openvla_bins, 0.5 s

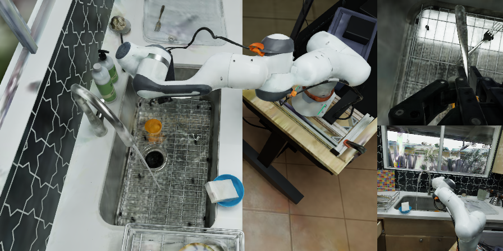R -82 -116 1305, 39 38 84, 10 89 -45, 13. Camera 1346, 0 -46 -89

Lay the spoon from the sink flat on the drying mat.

120 36 131 127 87 49 1
